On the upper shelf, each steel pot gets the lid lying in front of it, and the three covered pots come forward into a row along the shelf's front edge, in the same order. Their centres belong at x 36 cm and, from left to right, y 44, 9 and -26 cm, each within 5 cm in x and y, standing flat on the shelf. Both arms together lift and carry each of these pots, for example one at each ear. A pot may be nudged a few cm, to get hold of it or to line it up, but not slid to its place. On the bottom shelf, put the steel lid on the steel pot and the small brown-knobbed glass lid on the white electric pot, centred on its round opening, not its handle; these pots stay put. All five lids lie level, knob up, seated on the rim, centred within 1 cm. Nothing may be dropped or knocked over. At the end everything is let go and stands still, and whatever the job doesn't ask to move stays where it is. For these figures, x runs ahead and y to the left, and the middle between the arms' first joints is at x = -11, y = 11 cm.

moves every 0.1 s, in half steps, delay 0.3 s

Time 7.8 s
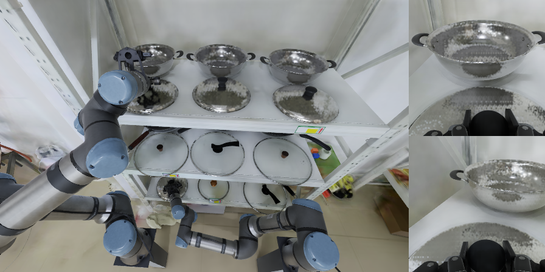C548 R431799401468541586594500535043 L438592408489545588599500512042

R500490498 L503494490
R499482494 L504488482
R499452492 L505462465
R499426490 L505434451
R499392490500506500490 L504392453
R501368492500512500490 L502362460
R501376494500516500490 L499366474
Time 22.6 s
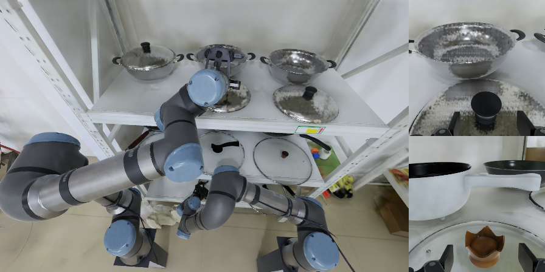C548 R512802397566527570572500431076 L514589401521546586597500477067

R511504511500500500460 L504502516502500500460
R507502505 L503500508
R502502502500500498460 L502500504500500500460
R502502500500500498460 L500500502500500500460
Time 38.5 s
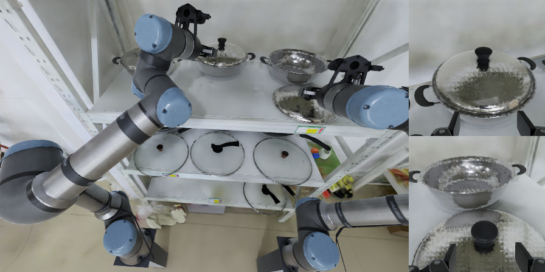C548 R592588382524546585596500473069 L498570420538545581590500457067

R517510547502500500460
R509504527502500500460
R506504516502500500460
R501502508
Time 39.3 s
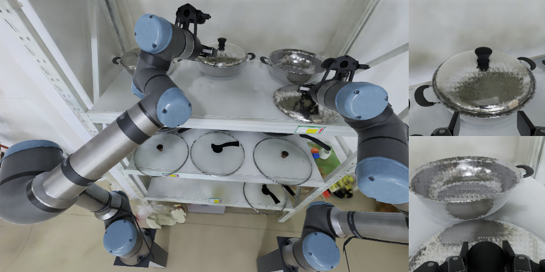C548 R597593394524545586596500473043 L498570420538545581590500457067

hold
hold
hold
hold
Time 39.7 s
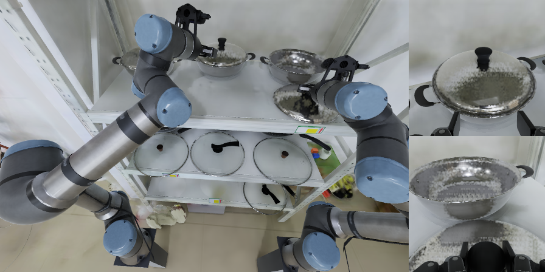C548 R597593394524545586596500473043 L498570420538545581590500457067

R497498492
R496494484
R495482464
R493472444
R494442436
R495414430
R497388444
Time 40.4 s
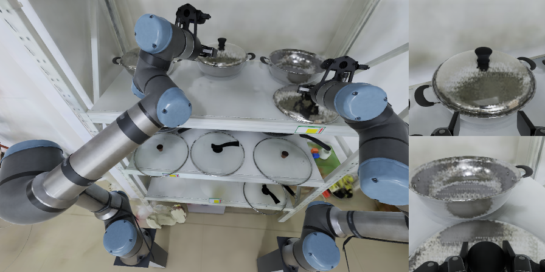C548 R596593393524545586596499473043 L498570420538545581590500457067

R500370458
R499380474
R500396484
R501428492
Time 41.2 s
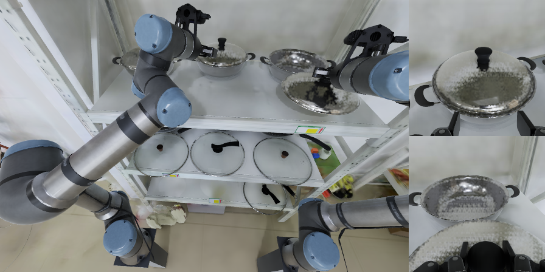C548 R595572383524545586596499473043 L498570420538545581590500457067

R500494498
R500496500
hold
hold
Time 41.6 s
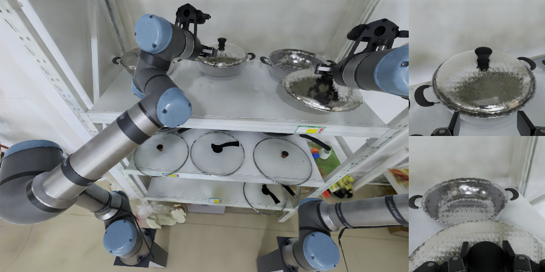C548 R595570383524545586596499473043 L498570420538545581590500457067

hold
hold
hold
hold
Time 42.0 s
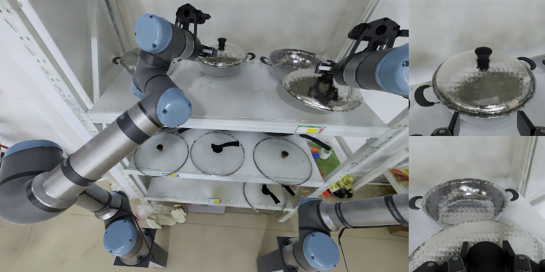C548 R595569383524545586596499473043 L498570420538545581590500457067

R503502514
R505502530
R509500569500498500490
R512500603
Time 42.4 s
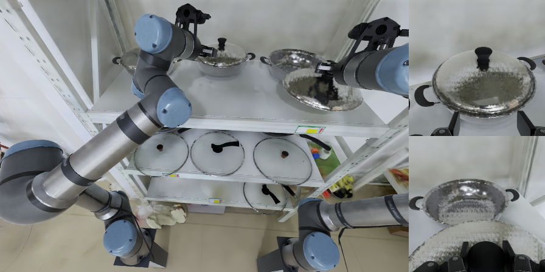C548 R595569383524545586596500473043 L498570420538545581590500457067

R516500639500494500490
R520500665500494500490
R524498683502492500490
R525498691502492500490
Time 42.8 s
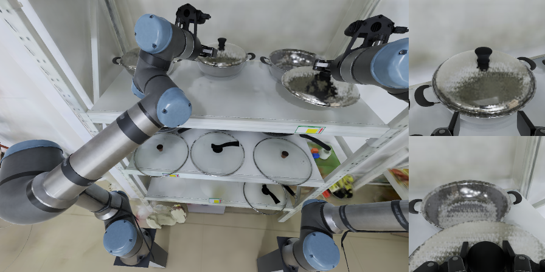C548 R596569389524546586596500473043 L498570420538545581590500457067

R525498694502492500490
R525496694502492500490
R525496694502492500490
R525498694502492500490
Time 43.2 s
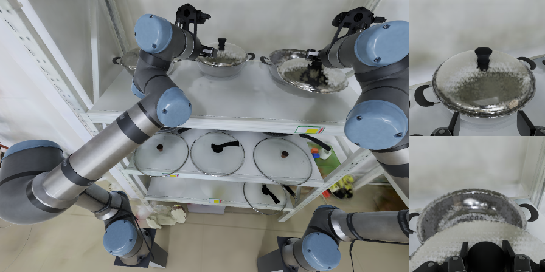C548 R598570409522546586597500476043 L498570420538545581590500457067

R521510671502494500490
R518520645
R512530601
R508534564
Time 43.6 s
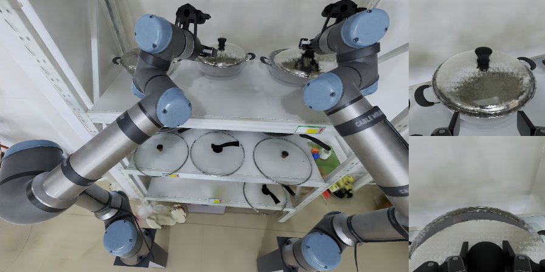C548 R601569432519545587598500479043 L498570420538545581590500457067

R503530536
R500526518
R499520508
R498514504
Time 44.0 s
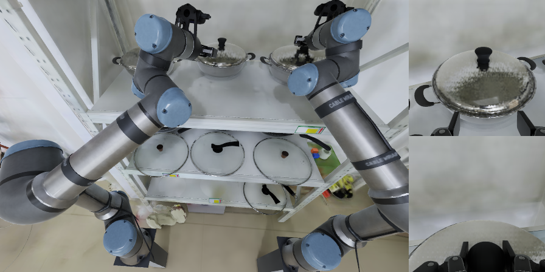C548 R603572446518545588598500480043 L498570420538545581590500457067

R498510502498498500525
R498508502498498500525
R498508502498498500525
R498506500498500500525
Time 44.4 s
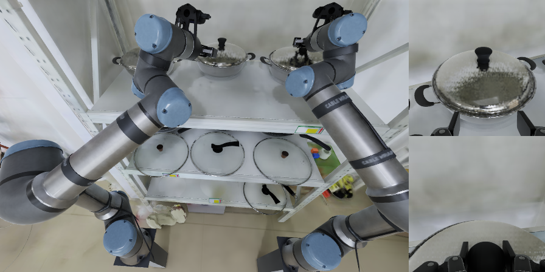C548 R603574448518544588598500480043 L498570420538545581590500457067

R498504500498500500521
R498504500
R498504500
hold
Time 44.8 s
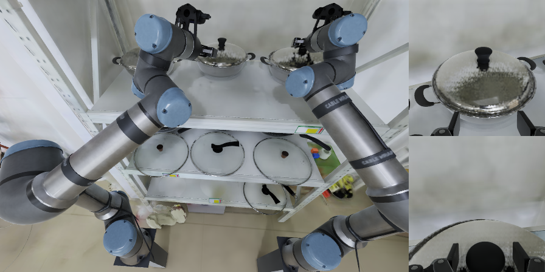C548 R603575448517545588598500481066 L498570420538545581590500457067

hold
hold
hold
hold
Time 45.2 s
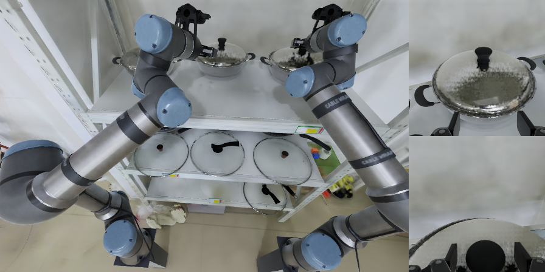C548 R603575448518545587598500480068 L498570420538545581590500457067

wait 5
R500498500500500500460
R500500500500500500460
R500500500500500500460
hold
R500500500500500500460
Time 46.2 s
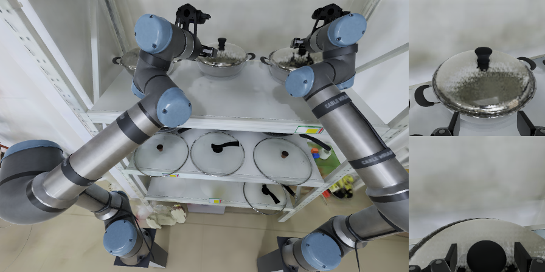C548 R603575448517545587598500481068 L498570420538545581590500457067

R500500500500500500460
R500500500500500500460
R500500500500500500460
hold
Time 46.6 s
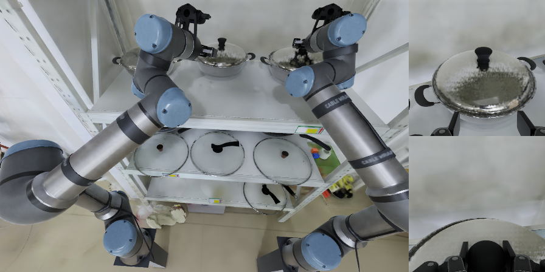C548 R603575448517545587598500481043 L498570420538545581590500457067

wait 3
R500496500
R498494502500500502490
R498496502
R498498502501500506490
R498504502
R500506500
R502506500500500502525
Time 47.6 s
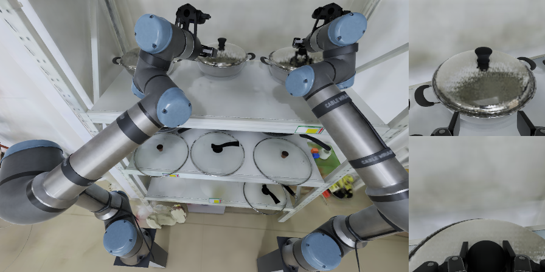C548 R602575448517545587598500481043 L498570420538545581590500457067

R502506500500500502525
R502504500500500500525
R502500500500500500525
R502500500500500500520
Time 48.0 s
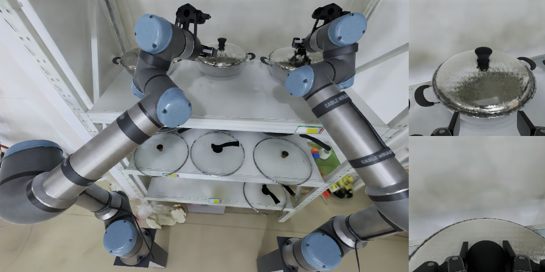C548 R602575448516546588598502481043 L498570420538545581590500457067

hold
hold
hold
hold
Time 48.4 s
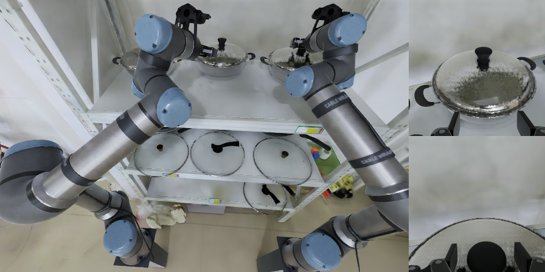C548 R602575448516546588598502481068 L498570420538545581590500457067

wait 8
R498492482500496496500 L510502503505504508500
R497484466501490492500 L520502504508510515500
R497468424502476476500 L545504510517520534500
R495456386500462462500 L566506516525530552500
R506452357503450443465 L584508520533538569465
R518452337503442429465 L599510523540544581465
R535466346502442415465 L607512522543548588465
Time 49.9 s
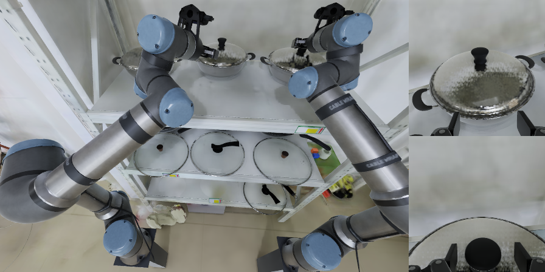C548 R602573444514545588599498485068 L500570421538545581588507454067

R551478358501444407490 L613514523545550592490
R563496387500448401480 L615516521545550594474
R574510412498452396500 L615516521545550594490
R585524444496458394500 L615518521547550594500
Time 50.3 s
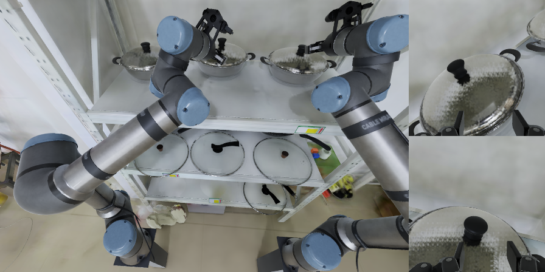C548 R604568426506541591596472507044 L511571423538545581572541443050

R591532465494462392500 L612520519547550594500
R595540489489464391500 L612522519548550596500
R597544505487466391500 L610524519548548596500
R596550521483468391500 L608526520548548596500
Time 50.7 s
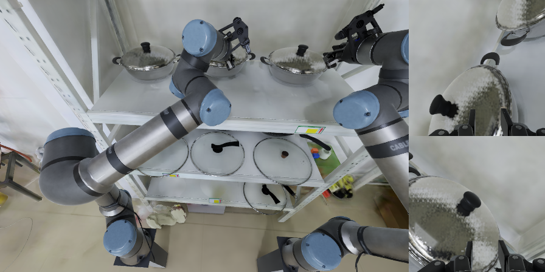C548 R612568415504540592572436525033 L525573426538544581537573443032

R595552531481468391500 L606526520548546596500
R588554538480466393500 L604528520548546596500
R582552540478462394500 L602530520548546598500
R564548538478460398500 L598532521546544596500
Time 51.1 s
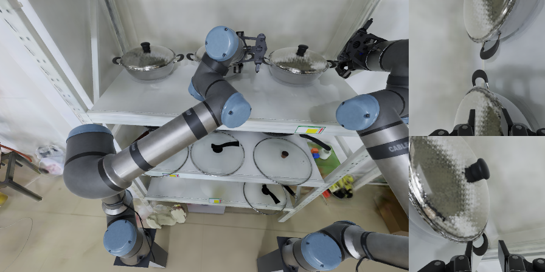C548 R624573415510541591533413536033 L538576428537543582493590456032

R550542535479456404500 L594532521543540592500
R531532529482460419500 L578528519536534577500
R516524523488466437500 L562524516530526563500
R508516515492476457500 L541518510520518542500
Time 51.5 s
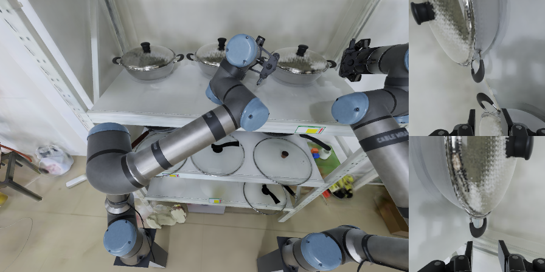C548 R633579419515543589487412545033 L550580430536541584451585479032

R503510510495486474500 L525512506513510527500
R501506506497492486500 L514506503508506515500
R500504502497496494500 L508502501503502508500
L504502502
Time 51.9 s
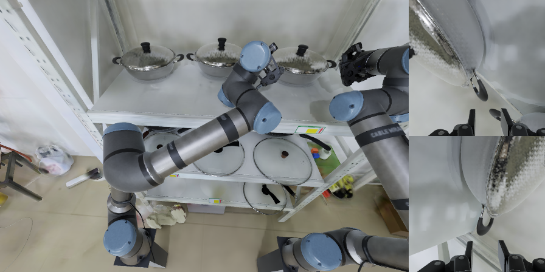C548 R636582422514544589456423546033 L558583432535540585428569496032

hold
hold
hold
hold
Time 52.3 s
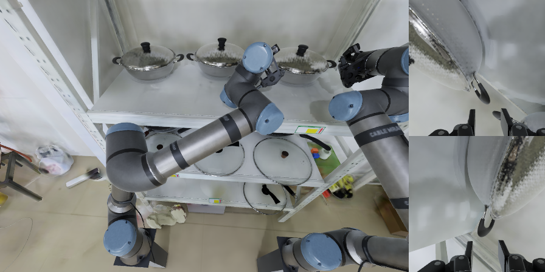C548 R636583422514545588452425545033 L559583433534540585425566499032

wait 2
R501504508 L503502506
R502508516 L507506513
R504520538 L517516532
R505528556500500498500 L527524550
R507534572 L532530563
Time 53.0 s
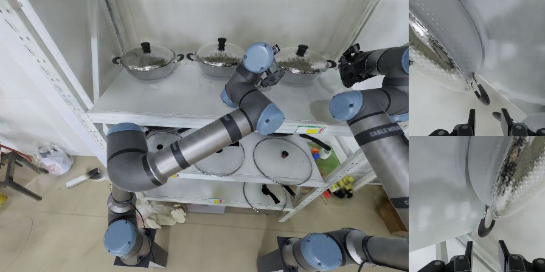C548 R636583422514545588452425546033 L559583433534540585424565499032

R510538579 L533534573
R509534569 L528530566
R508528560 L524524556
R506518540 L516516539
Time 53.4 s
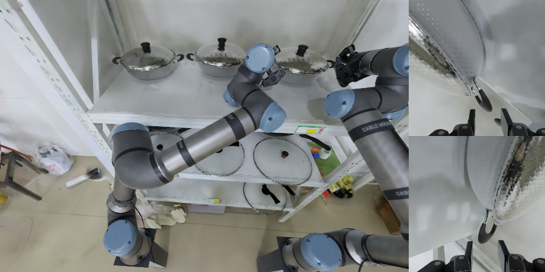C548 R637586428514545588451426546033 L562586438534540585424566499032

R504510524 L508510523
R501504514502500500492 L505502514500500500492
R501498506502500500492 L501498506500500500492
R500494502502500500468 L500494504500500500468
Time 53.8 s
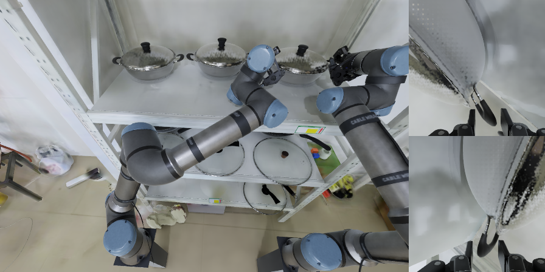C548 R638589435514545588451426546033 L565589445534540585425566499032

R500490500500500500468 L500492502500502500468
R500490498500500500475 L500492502500502500472
R500490498500500500476 L500492502500502500476
R496486496500498500483 L502488496500502500481
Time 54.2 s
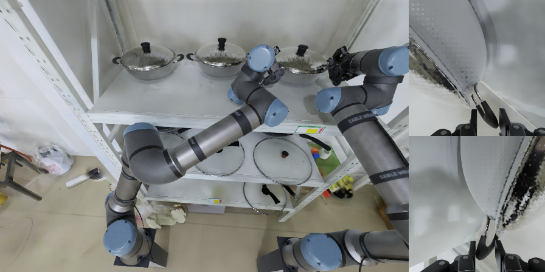C548 R638590437514545588451426546025 L565589446534540585425566499026

R495480492500498500483 L503484494500500500481
R496470478500498500483 L502474480500500500481
R495462464 L500464464
R494462456 L502466458
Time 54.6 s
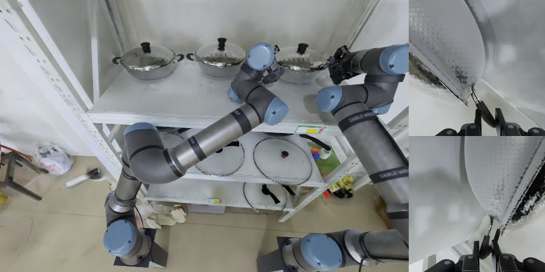C548 R638589437515545588451426546017 L565588446534540585425566499019

R494464454 L500468456
R493472465 L499476466
R493482475 L500484476
R494488484 L501492486
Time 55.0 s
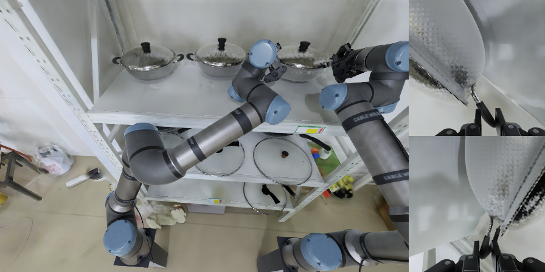C548 R638585434514545588451426546017 L565585443534540585424566499019

R495492490 L501496492
R495494492 L501496494
R495494494 L502498496
R495496494 L502498496
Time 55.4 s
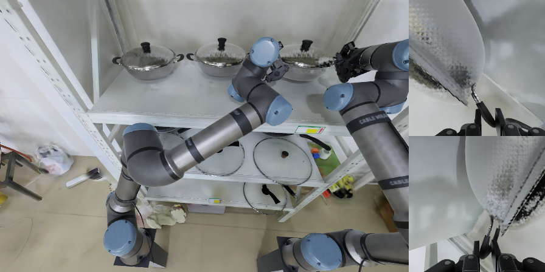C548 R638583431514545588451426546017 L565583440534540585425566499019

R495496494 L502498496
R502492484 L506494483
R509490473 L511492471
R527484445500496500490 L526486437500498500490
R540480420500494500490 L541480408500496500490
R546480393500492500490 L546480377500494500490
R546480373500492500490 L546480355500492500490
R536488358500492500490 L537486342500494500490
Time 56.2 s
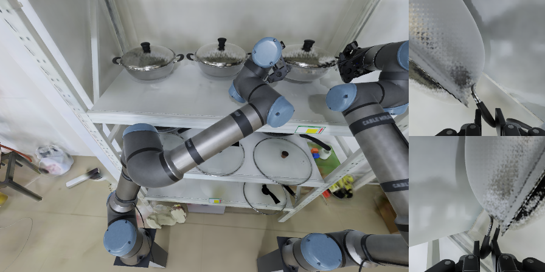C548 R640582428514545588451426545017 L566582437533540585425566498019

R525496349500492500490 L526494335500494500490
R513508346500494500490 L516506336
R505516347 L509514340
R500530373 L503528369
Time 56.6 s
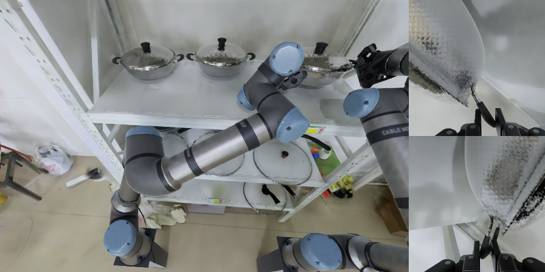C548 R646580415511545589449426544017 L572580421531540586425566496019

R498544402 L502542397
R497550432 L499548430
R496554456 L500552454
R495544472 L499544472
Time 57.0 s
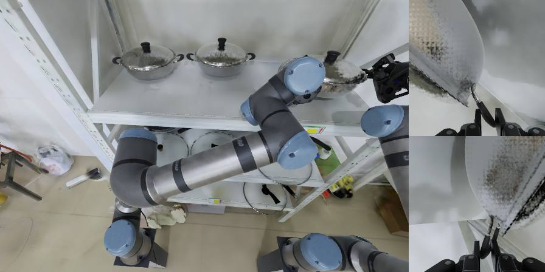C548 R647581398510545589449426543017 L573581403529540587425565495019

R496536482 L500536482
R497524488 L501524488
R497518492 L501516492
R497514494500498500519 L502510496500500500516
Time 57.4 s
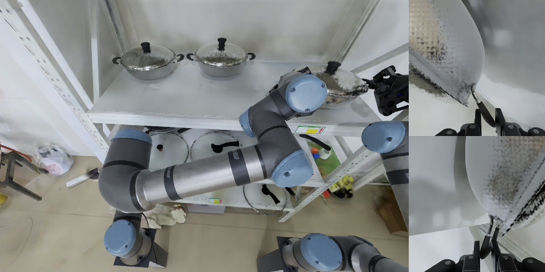C548 R647587392510545589448426543017 L573587396529540587425565495019

R498510496500498500519 L502506498500500500516
R496506496498498500519 L500504498500500500516
R496506496498498500519 L500502498500500500516
R498504496498500500511 L500502498500500498516
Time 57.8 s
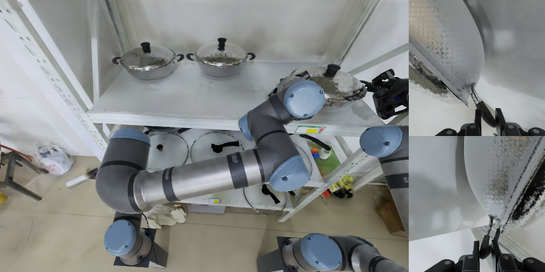C548 R647589391510544589448426542017 L573589395529540587425566495019

R498502496
hold
hold
hold
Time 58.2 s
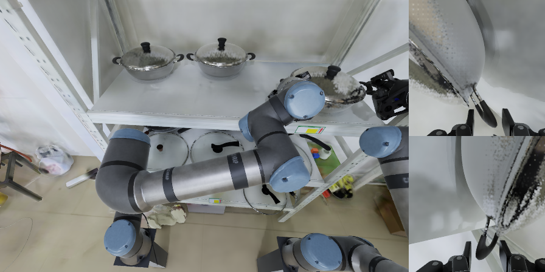C548 R647590391509545589448426543036 L573590395529540587425565495035

hold
hold
hold
hold
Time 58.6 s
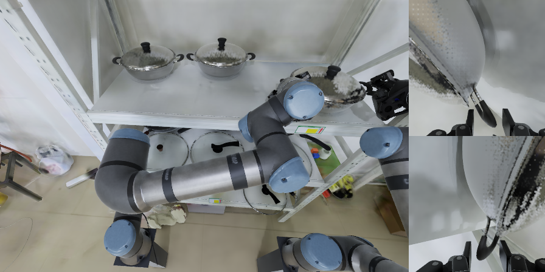C548 R647590390509545589448426543036 L573590395530540587425566495036

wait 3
R501494492 L497496492
R500490482 L494492482
R496478456 L486480457
R493466432 L478468436
R484454437504496500500 L459470448500498500500
R473444450508494497500 L443476467
R446414465516486494500 L399480498498494500500
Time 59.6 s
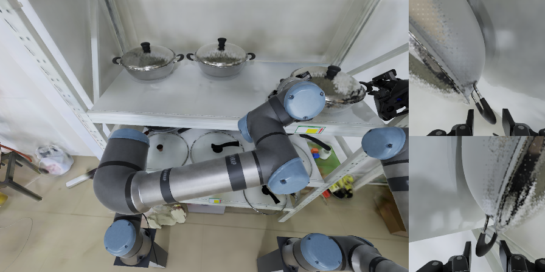C548 R646588388509545589448426543036 L572588393530540587425566495036

R421386478521480492500 L362484524496494498500
R391366491525472492500 L325486539494492499500
R367352501527464493500 L298488550492492499500
R343364521526460495500 L282490551492492499500
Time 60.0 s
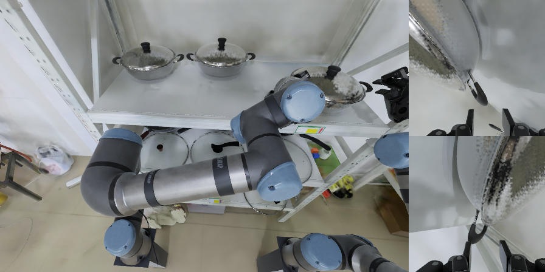C548 R643581382507542590447425539036 L566585388529540587425566494036

R325378537522458496500 L274492552490492501500
R311408559514458499500 L270494553490494501500
R300432572508460499500 L268494553490494501500
R293460580502464500500 L268494553492494503500
